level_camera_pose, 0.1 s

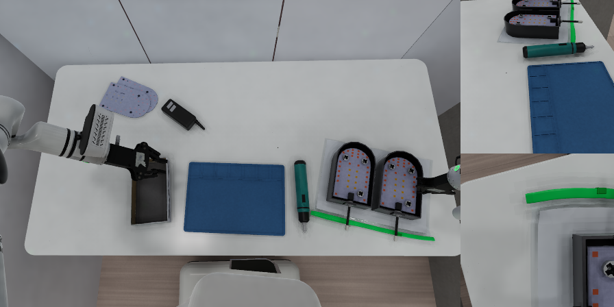R 482 803 134, -1 100 0, -97 -1 23, 3. L -194 708 180, 71 71 -4, -6 0 -100, 21. Camera 852, -3 96 29, 100 3 0
R621701283499600500403499523003 L452677295571571496494500400021

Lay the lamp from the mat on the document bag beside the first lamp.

R621701283499600499403499523016
